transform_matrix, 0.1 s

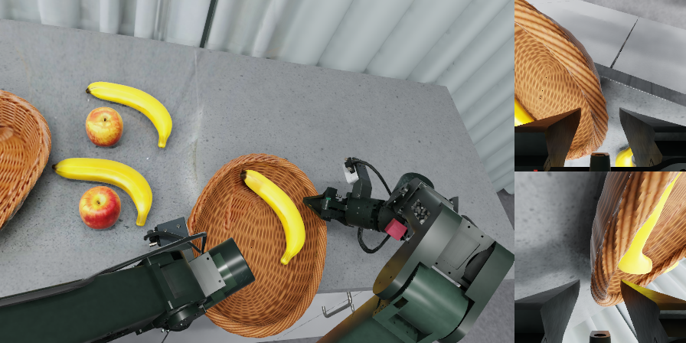R 328 -392 55, 54 46 -70, -6 86 51, 48. L 198 -135 49, 37 -25 -89, -15 93 -33, 49. Camera 0 0 728, 48 -34 -81, -17 -94 30
right matrix: -0.837 -0.060 0.543 0.328 0.237 0.856 0.459 -0.392 -0.493 0.513 -0.703 0.055; gripper: 0.048
left matrix: -0.916 -0.150 0.372 0.198 -0.256 0.933 -0.252 -0.135 -0.309 -0.326 -0.893 0.049; gripper: 0.049

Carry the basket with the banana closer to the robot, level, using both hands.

right matrix: -0.844 -0.056 0.534 0.325 0.232 0.858 0.457 -0.393 -0.484 0.510 -0.711 0.054; gripper: 0.050
left matrix: -0.909 -0.163 0.382 0.200 -0.270 0.931 -0.245 -0.134 -0.316 -0.327 -0.891 0.051; gripper: 0.051
